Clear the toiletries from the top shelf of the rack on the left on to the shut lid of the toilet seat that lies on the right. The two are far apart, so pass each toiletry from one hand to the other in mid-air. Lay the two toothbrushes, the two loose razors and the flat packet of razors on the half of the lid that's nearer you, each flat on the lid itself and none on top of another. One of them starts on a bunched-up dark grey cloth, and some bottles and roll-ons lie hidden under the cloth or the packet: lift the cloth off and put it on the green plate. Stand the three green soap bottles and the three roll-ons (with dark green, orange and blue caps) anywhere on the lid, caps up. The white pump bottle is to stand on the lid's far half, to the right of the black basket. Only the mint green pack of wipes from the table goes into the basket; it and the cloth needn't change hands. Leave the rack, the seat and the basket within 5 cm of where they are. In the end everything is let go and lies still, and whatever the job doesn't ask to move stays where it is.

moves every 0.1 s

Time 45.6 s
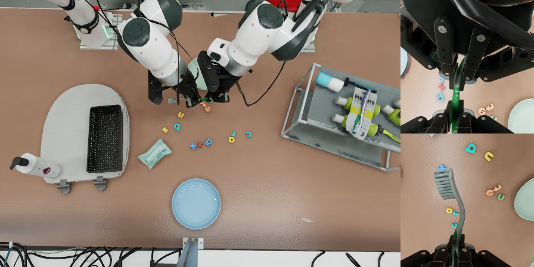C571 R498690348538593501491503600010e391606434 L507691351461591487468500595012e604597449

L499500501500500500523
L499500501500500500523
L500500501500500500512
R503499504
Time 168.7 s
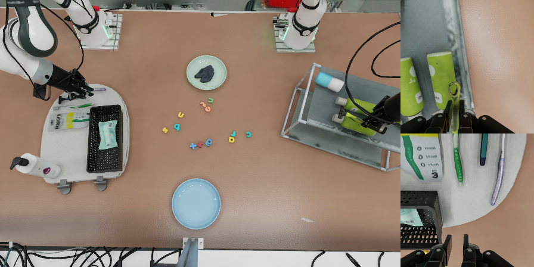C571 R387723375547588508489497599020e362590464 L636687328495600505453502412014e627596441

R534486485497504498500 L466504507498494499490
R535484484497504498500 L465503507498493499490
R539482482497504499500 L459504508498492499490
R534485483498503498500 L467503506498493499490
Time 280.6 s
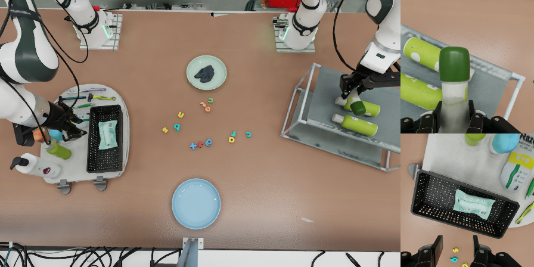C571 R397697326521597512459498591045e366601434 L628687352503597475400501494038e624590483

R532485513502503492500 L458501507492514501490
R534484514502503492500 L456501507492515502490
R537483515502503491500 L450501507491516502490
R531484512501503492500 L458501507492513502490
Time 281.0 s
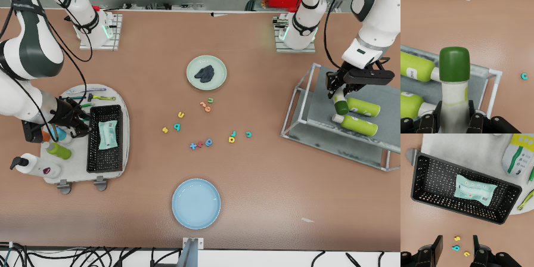C571 R406695329525596513461498592045e367600435 L617688352499596470400502508038e625591485

R532484512501503492500 L457501508492513502490
R533483513501503491500 L455500508492514503490
R536482514502503491500 L451500508492516503490
R530485513501503492500 L460500508493513503490
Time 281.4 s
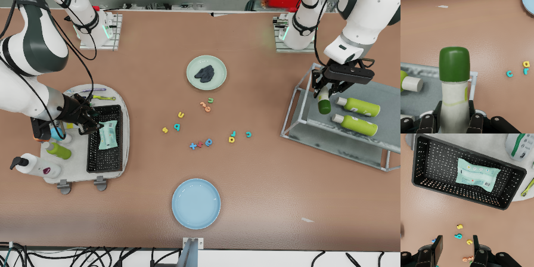C571 R414692331530594514463498593045e368600436 L604688352494594466402501521038e625591486

R531484513501503492528 L458500508493514503490
R532483514501503492528 L456500507492514504490
R536482515502503491527 L451500507492516504490
R529485513501503492515 L460500507493513504490
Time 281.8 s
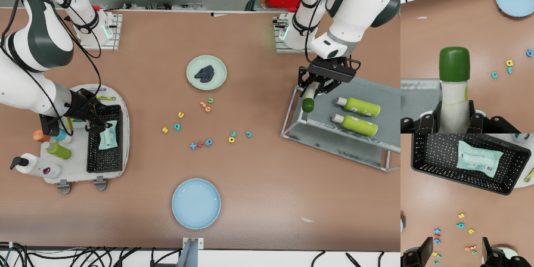C571 R422689333535593515464498593072e369599437 L592688353487592463406501534038e626591486

R530484513501503492500 L459501507494513504490
R531484513501503492500 L457502505493514504490
R535483514502504491500 L451503504493516505490
R529485513501503492500 L460504503494513504490
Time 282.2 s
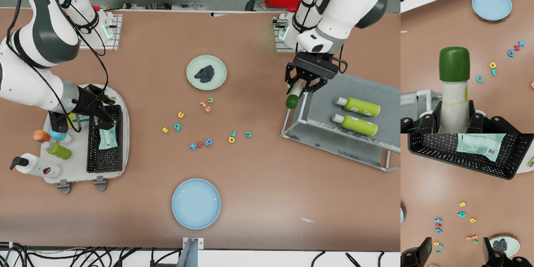C571 R430687335539590516466498594073e369599437 L580688354480590461412501547038e627591485

R530484513501503492500 L459506502495513504490
R531484513501504492500 L458507501495513504490
R534483513501504491500 L452507500494515505490
R528485511501504492500 L460507499495512505490
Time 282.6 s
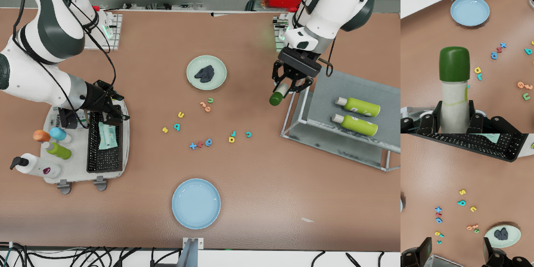C571 R438684338544588518467497594073e370599438 L568689355472587460419500559038e628590482

R529485511500504492500 L459506498495512505490
R531484510500504492500 L457505497495513505490
R535483511500505491500 L451504496495515505490
R528485509500504493500 L460503496495512504490
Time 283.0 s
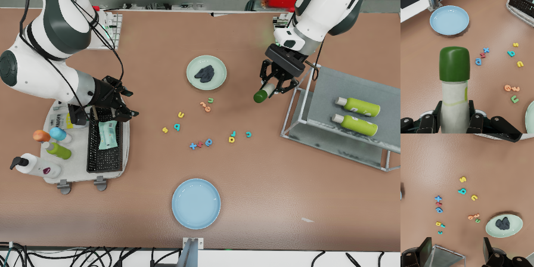C571 R446681341548585519468497595073e371598439 L556690356463585462428500569038e627590478

R529485510500504493500 L458504495495512504490
R530485510500504492500 L457504494495513505490
R534483510500505491500 L451504495495515505490
R527485508500505492500 L461504494496511504490
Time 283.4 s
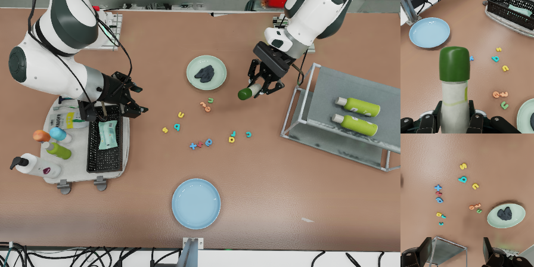C571 R454678343553583519470497595073e373598439 L544690357454582466438499579038e625590472

R528485509500505492500 L459505494496511504490
R529484510500505492500 L457505493495512504490
R532483511500505491500 L453505494495514505490
R526486509500504493500 L462505494495510504490
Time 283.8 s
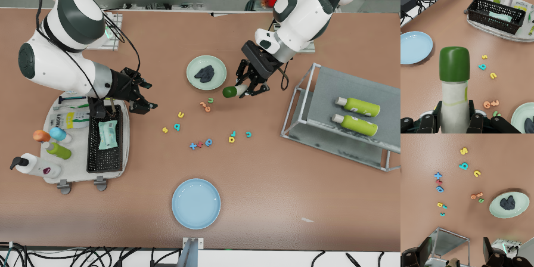C571 R463676345557580519471498596073e374598440 L531690357446578470450498587038e621590466

R527486510500505493500 L461506494496510503490
R528485509500505492500 L459506494496512504490
R532483510500505491500 L454505495496514505490
R525486509500505493500 L462505495497511504490
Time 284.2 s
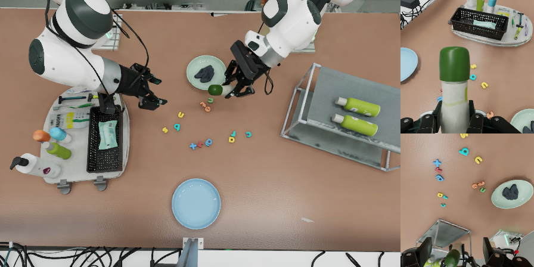C571 R471673348561577519473498596073e375598440 L519691357439575475462499592038e615591461

R526488509500505493500 L461506495498511503490
R527489509500505493500 L460506495498511504490
R528490509500505493500 L459506496498512504490
R526491508500505493500 L462506496498511504490
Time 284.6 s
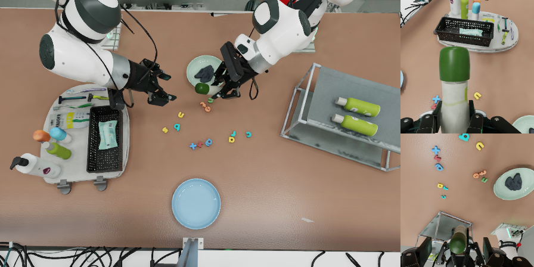C571 R479670350565574518474499597073e376598441 L508691357433572482474499596038e609593457

R517494506500504494500 L473507495498507502490
R515500504500504495500 L484506495499503501490
R513504503500504496500 L492505496
R514506503500504496500 L497503498
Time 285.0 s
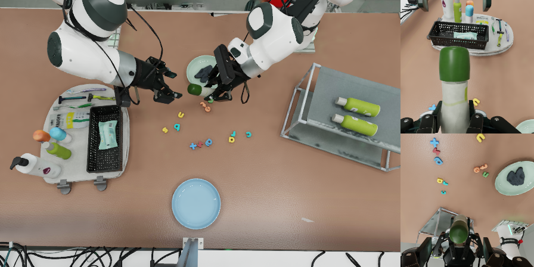C571 R483670351566573517475499597073e377598441 L503692356431571485478500598038e605595454

R515507503501503496500 L498503499
R514506502501503496500 L499503499
R513506500501503496500 L499503500
R513505499500504496500 L500503499
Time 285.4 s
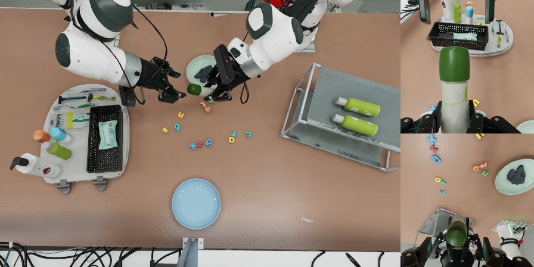C571 R485673353566573518475499597073e378599441 L503692356431571485478499598038e605595454

R513505499500504496500 L500503499
R512504500500504496500 L501502498
R509502500501503496500 L501501498
R506501499501503496500 L501500498
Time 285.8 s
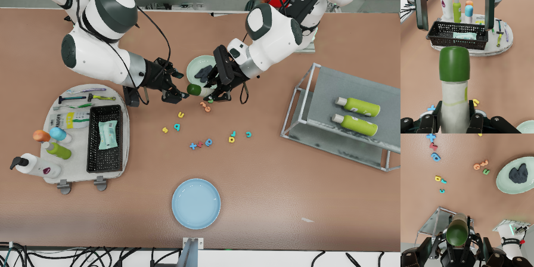C571 R488674353567572517476499597073e378599440 L503693356431571485478499598038e605595454

R505499498500503497500 L501499498
R504499498500503497500
R504498498500503497500
R503499499500503497500
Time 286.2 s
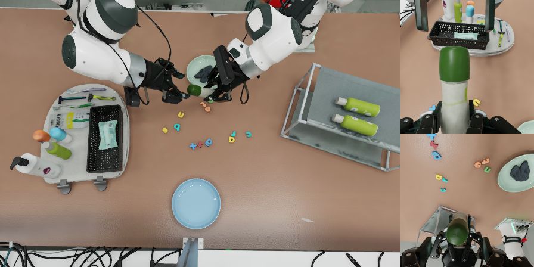C571 R489674353568571516477499597073e378599440 L503693356431571484478500598038e605595454

hold
hold
R498500501
R497499500
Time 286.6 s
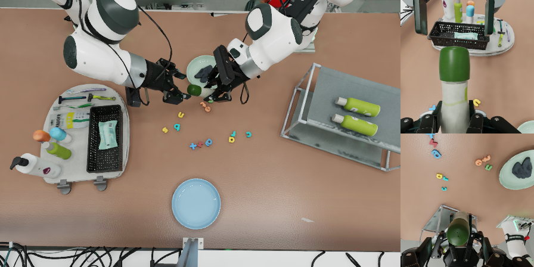C571 R489674353569570516479499598073e378599440 L503693356431571484478500598038e605595454

R497498500
R498498501
R498498501
R499498502
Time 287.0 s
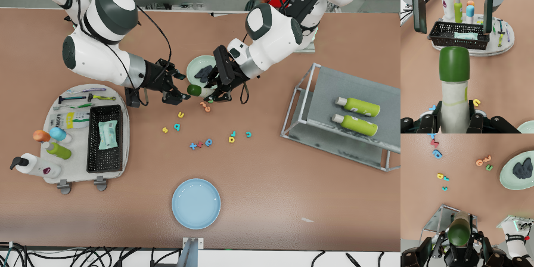C571 R489674352569570515479499598073e378599440 L503693356431571484478500598038e605595454

R499498502
R505505503
R510510504
R513514503
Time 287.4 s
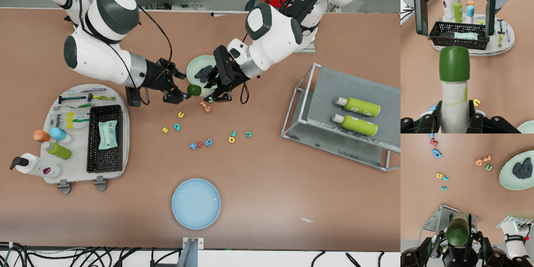C571 R490675353569570515478500598073e378599440 L503693356431571484478500598038e605595454

R512513502
R512513500
R513513498
R514513497
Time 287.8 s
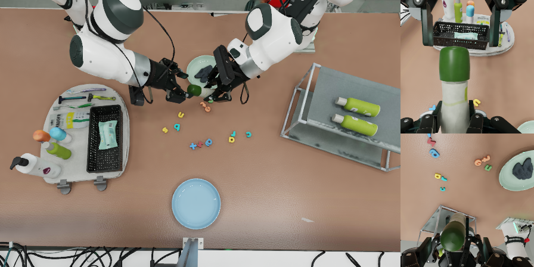C571 R491677355569571515479500598073e379599440 L503693356431571484478500598038e605595454

R515513496
R515513496
R515513496
R515512496
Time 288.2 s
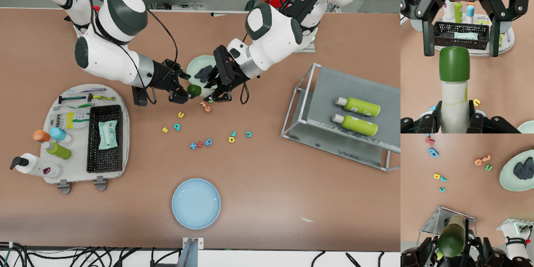C571 R493679355569571515479500598073e380600440 L503693356431571484478500598038e605595454

R513510495
R511508495
R509506494
R509505494
